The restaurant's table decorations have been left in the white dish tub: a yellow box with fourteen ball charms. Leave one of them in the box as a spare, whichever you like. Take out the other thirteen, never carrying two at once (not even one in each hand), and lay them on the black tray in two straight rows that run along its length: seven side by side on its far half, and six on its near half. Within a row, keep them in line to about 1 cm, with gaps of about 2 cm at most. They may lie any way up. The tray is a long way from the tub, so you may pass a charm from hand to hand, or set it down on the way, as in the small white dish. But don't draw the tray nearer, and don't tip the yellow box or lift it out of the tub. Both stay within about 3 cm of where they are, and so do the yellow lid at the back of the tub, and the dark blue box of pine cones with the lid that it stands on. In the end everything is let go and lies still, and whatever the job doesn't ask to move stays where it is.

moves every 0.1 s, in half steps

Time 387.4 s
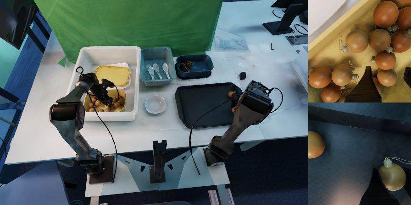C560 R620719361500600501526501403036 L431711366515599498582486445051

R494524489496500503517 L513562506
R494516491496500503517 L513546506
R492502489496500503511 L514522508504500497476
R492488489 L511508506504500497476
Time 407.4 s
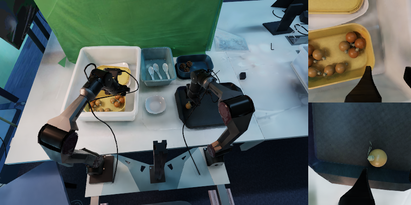C560 R553707368501600498526498403064 L456677363511594531599492487051

R501500506 L496498491
R501500506 L496498491
R501500506 L499500492
L497500494
hold
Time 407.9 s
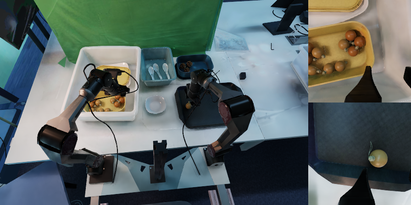C560 R553707369501600499526499403064 L456677362512595530599492488051

hold
hold
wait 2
R499518506 L483508505497516505500
R496534511 L465516510495532507500
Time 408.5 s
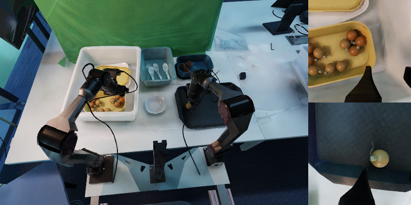C560 R552707369500600499526499403064 L455677362512595530599492486051

R496564511 L444528516494554513500
R499588506 L431540523495568517500
R498580502498500500492 L423548524496576521500
R500560500498500500492 L421552525496580523500
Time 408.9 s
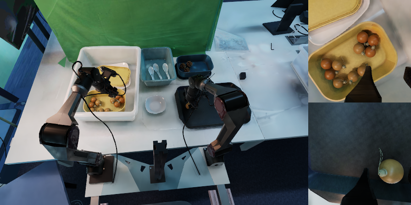C560 R552719371501600500526500403059 L441682366513596523587500450051

R500532500498500500466 L423554522494580523500
R500516498498500500470 L423558522495580525500
R500508498498500500484 L425560524491580526500
R499508496498500500491 L425560526489580527500
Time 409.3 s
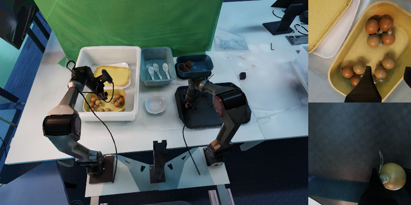C560 R552721371500600500526500403038 L428691369510598514556506417051

R503486495498500500491 L425564526487580527500
R507464495496500501491 L425566526484580525500
R550446485 L439562521485562519500
R594432479 L449554520486546513500
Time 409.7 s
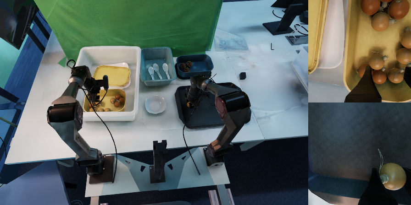C560 R554718371500600500526500403038 L418700372503600505520504402051

R633452469 L468534514491524508500
R651478460 L484518511497512505500
R656496455 L492508510
R656500455 L494504509
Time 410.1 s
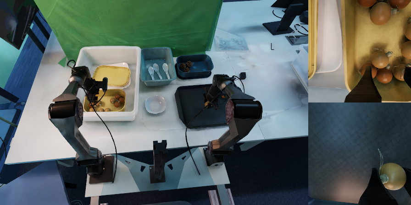C560 R582712366501600500525500403038 L415704373501600501511501401051

R653502458 L496504509
R649504458 L496506509
R608520470 L497504507
R568536481 L497502505
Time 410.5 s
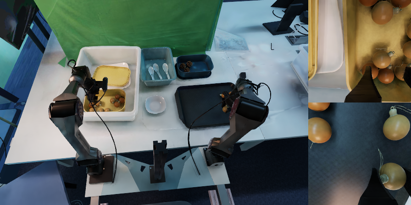C560 R605714359500600498526498403038 L415704373501600501510500401051

R532530496
R512518500
R502508502
hold
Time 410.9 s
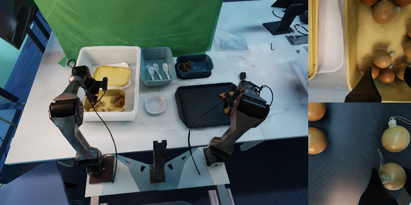C560 R608716359500600499527499404038 L414704374501600501510501401051

hold
hold
hold
hold
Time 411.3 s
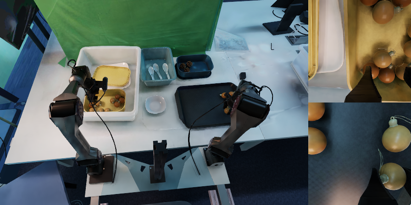C560 R608717359499600499526499403038 L414704374501600501510501401051

hold
hold
hold
R500516500 L500518498498500500500
R498532500 L498536498496500501500
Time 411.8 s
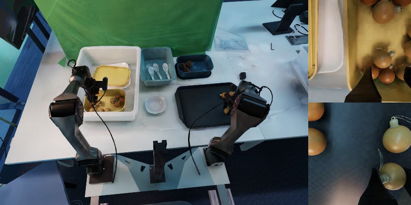C560 R608718359499600499526499403038 L414705374501600500510500401051

R498532500 L497564496494500499500
R498522500 L497582494494500499500
R498510500502500500517 L499572494
R498504500502500500517 L499554494
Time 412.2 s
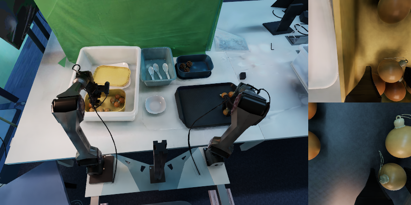C560 R608722359499600499526499403047 L414716374501600498510498401051

R498490500500500500511 L499530494498500500476
R498474500 L499516494498500500476
R498444500 L501508492498498498488
R500416502 L501508492498498498492
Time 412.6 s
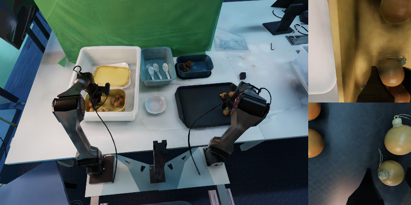C560 R607720359499600499526499403053 L414718374501600498510498401036

R500420502 L501488492498500500492
R500434498 L499468492498500500492
R499460496 L507420495506498499490
R499476496 L514376497514494497490
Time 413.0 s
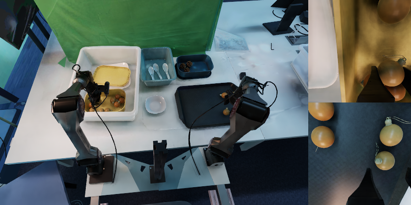C560 R607710360498600499526500403053 L414712374500600499510499400036

R500484498 L549358499526484487490
R502486500 L581362497532472476490
R502490500 L613382497528466466490
R502494500 L630396496523466461490
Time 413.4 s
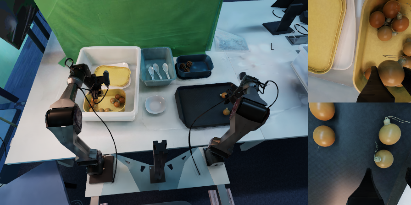C560 R607708360498600500526500403053 L425692375510598517524514404036

L611422494516474467490
L584438495511480472490
L550458497507488482490
L528474497502492489490
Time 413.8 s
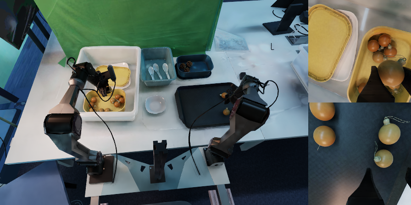C560 R607708360498600500526500403053 L437684375519595524536516408036

L516482497501496494490
L513484495
L513486494
L513486494
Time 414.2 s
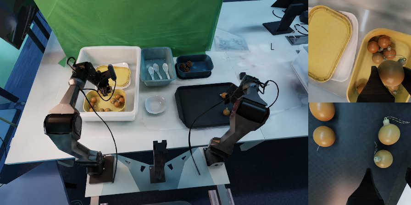C560 R607708360499600499526500403053 L438684375520595524537515408036

L509488496
L506490499
L502494500
hold
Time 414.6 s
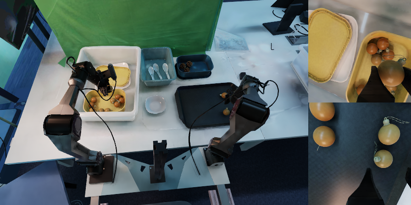C560 R607708360499600499526500403053 L438682374521595524537515409036

hold
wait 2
L522494498
L546488498500498498490
L590478494501496494490
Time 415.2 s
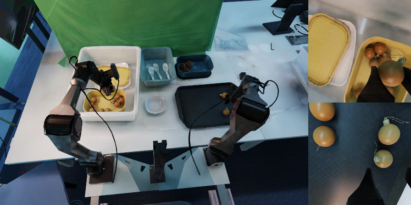C560 R607708360499600499526500403053 L444681374523594524538514409036

L621472492501494492490
L643476492499492492490
L651480492497490492490
L653500494495490493490
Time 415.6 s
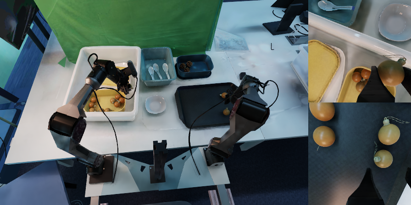C560 R607708360499600499526500403053 L469675372527593525541512410036

L653518494493490493490
L652536496495490493490
L653546500499488492490
L651558505501488492490
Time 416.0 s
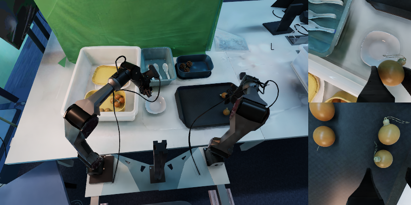C560 R607708360499600499526500403053 L495680369530593522545506411036

L650566507501490492490
L648570507500490490490
L648572507502490489490
L649572505502490489490
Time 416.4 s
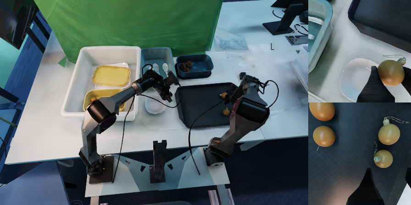C560 R607708360499600499526500403053 L520691368534592522550502414036

L651574505502492489490
L647580503502492489490
L641586503502492489490
L613600504502492491490
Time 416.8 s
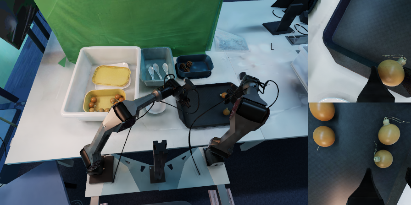C560 R607708360499600499526500403053 L542702367537590522554499416036

L587610506503494493490
L549592509
L525568512
L510536512506500497517
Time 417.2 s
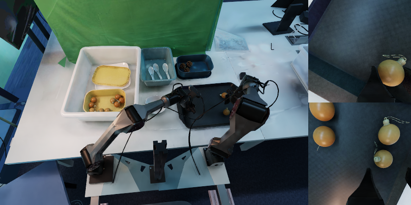C560 R607708360499600499526500403053 L553718366539589523556497417038

L506518511506500499517
L501516508504502501510
L499516508
L499514506
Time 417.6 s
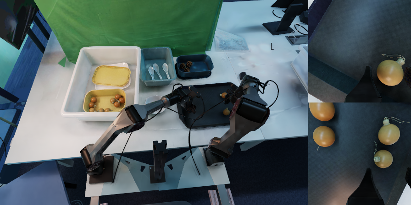C560 R607708360499600499526500403053 L553718366539589523556497417051

L501514506
L497486505
L490458500
L456416494500490500500
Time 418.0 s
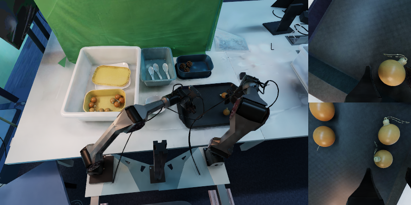C560 R607708360499600499526500403053 L552717366538589524556498417051

L425380489496480501500
L383380493494468501500
L353402497492462501500
L332426503490458502500
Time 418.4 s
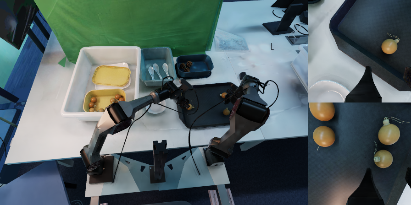C560 R607708360499600499526500403053 L535699364534590527568496427051

L328436503490456502500
R474500505 L332434503490456502500
R451500509 L333432500490456502500
R399500517500500500505 L331436497490456502500
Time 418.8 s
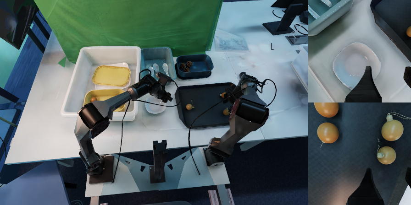C560 R603707362499600500525500403054 L508687365527591531584493445051

R357504518500498500505 L328444493488456502500
R333506521498500500506 L324458492489458504500
R327506522 L321468488488458502500
R329506521498504500505 L322480484486458503500
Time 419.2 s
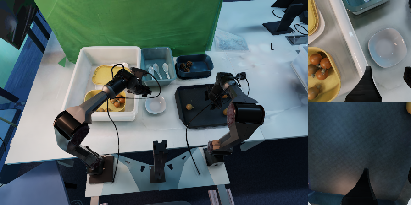C560 R576707366500600500527500404062 L480679365518593533594493468051

R330504525 L328488481486458503500
R364504521 L362494481488468502500
R397506513 L395498483490476500500
R445508502 L442500484494488499500
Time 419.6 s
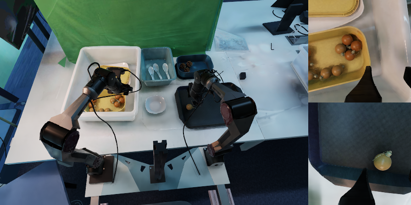C560 R554706370499600502525502403064 L458677365512594532599492487051

R475508496 L473502487494496499500
R493508493 L490502488
R497508492 L494502489
R497508494 L496502489
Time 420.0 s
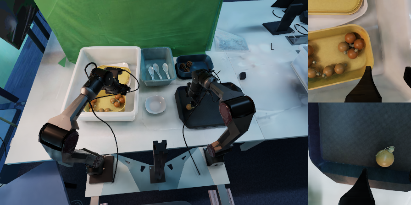C560 R553706370500600501525501403064 L456677364512594531599492487051

R497508494 L496502489
R497506494 L496500491
R497502496 L497500494
hold
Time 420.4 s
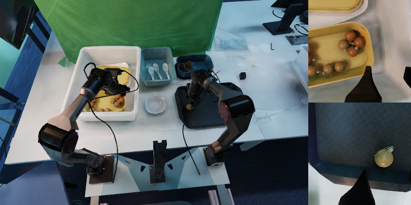C560 R553707369500600500525500403064 L456677363512595529599492488051

hold
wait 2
R497518496 L485512509501522506500
R497534492 L472524515500544510500
R497564492 L458538526499568516500
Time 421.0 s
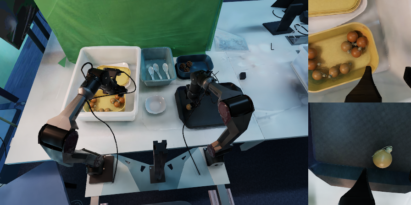C560 R553709368501600498525498403064 L453678363512595528597494478051

R497588496 L454550535499580518500
R498578500502500502492 L454560537500588520500
R498558502504500501492 L454564539500592520500
R498530502504500501467 L456566537500592520500
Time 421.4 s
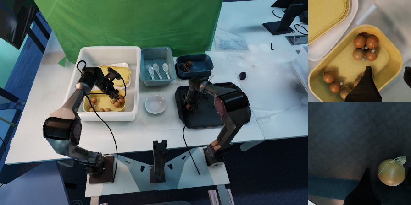C560 R552721368501600499525498403050 L443688368514597518572502431051

R498516500502500502470 L456568537500592520500
R500508500502500502484 L458568538502592520500
R500506498502500502492 L460568538502590520500
R502486498500500500492 L468562534503572516500
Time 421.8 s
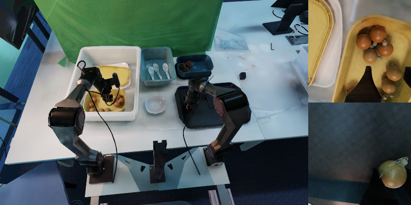C560 R552722368501600499525499403036 L436699372513599509529505404051

R504466499500500500492 L471558532505554513500
R539444515 L480538526503530508500
R573428533 L487522517503514506500
R613444548 L494514509501506504500
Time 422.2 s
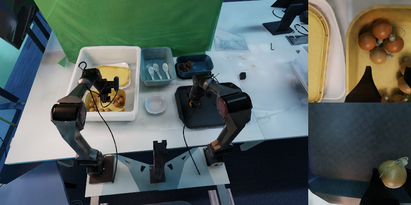C560 R556716370501600499525499403036 L434704374511599508511507401051

R633466557 L496510509
R643484559 L498510509
R643494559 L497510507
R639500558 L497506507
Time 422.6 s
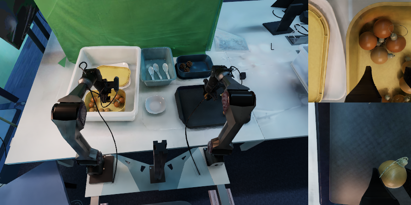C560 R582712382501600499525499403036 L433705375510599508511507401051

R634504557 L499502506
R597518539 L501500504
R561530523
R527524511
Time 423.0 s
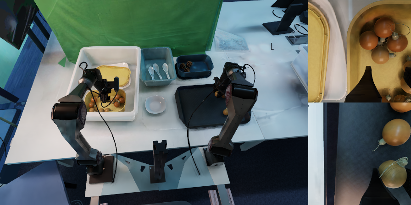C560 R597715387501600497526497403036 L433705375510599508510507401051

R512510510
R506498511507500503490
R505494513507502503490
R504494511506502501490
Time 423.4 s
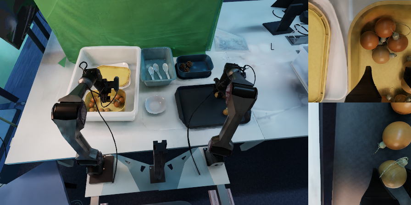C560 R598717387500600496527496404036 L433705375510599509510508401051

R504494511506502501490
R504496509
R503496506
R501496504
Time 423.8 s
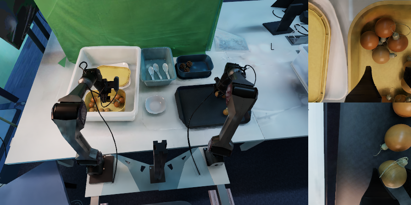C560 R599717388499600498526498403036 L433705375510599509510508401051

hold
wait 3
R497514494 L503518504
R494530489 L503534506
R494530489 L508560509
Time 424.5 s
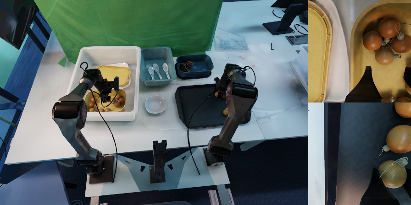C560 R599719388500600500526500403036 L433707377510599510511509401051

R494526489 L511580504
R494516491498500500517 L512572500
R494514491496500501517 L510554498
R494498491496500501511 L509530496500500498476
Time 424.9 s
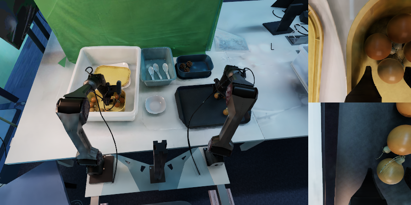C560 R599720388500600500525500403050 L433717378509599509511509401051

R494484491 L507516495500500498476
R494456491 L509510492497500496488
R495428493 L508508490497500496492
R494428491500500500500 L506486489495500497492
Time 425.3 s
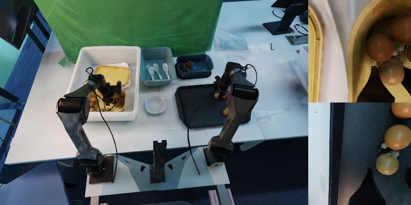C560 R599714389500600501526501403051 L433718378509599511511510401036

R496442489502500500500 L503464485496500499492
R496470489 L501414482497496494490
R498488490 L501366482501490492490
R498498490 L515338483508474478490
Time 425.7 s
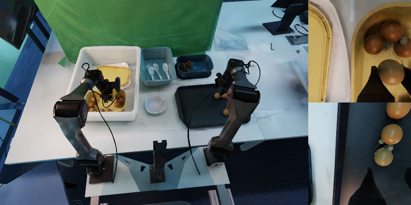C560 R598707389501600504526504404051 L434705377512599511513509401036

R498500490 L527334481514460467490
R498498490 L531366482514460467490
R498500490 L530398484513466473490
R499500492 L518442489507480484490
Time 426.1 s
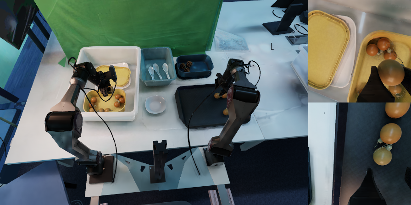C560 R598707388500600503526503403051 L439685376523595523533514407036

R499500496 L508468490502490491490
L505484493499496496490
L503486493
L501486496
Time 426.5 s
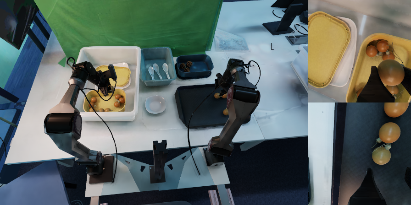C560 R598707388500600502526502403051 L439684375524594523535514407036

L501486496
L501488496
L501492496
hold
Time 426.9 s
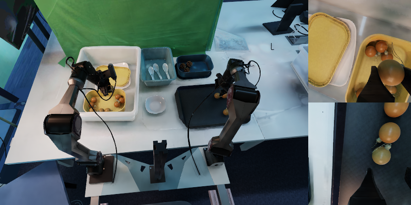C560 R598707388500600502526502403051 L440682375525594524536514408036

hold
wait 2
L522494500502498498490
L544488498501496496490
L591478495501496494490
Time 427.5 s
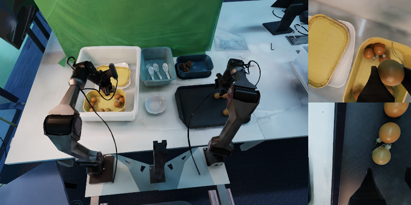C560 R598707388500600502526502403051 L442682374525594524538513408036

L629472495499496492490
L651474492499494492490
L655482492497492492490
L657502493495492495490
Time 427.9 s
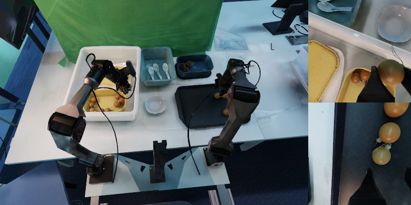C560 R598707388500600502526502403051 L469675372530592524541510409036

L658516495495490495490
L658532499497490494490
L659544501499490492490
L657558502501490492490
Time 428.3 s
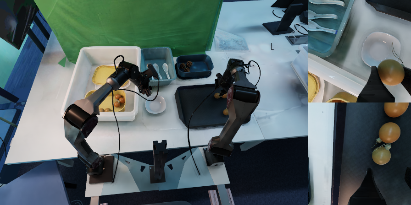C560 R598707388500600502526502403051 L495680370532592522546505411036

L655566502501492492490
L655570502502492491490
L655572502502492491490
L655572500502492491490
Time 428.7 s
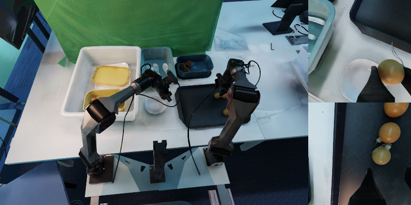C560 R598707388500600502526502403051 L520691369535591522551501414036

L655570500502492491490
L650578499502492491490
L646584498502494489490
L617600497502496491490
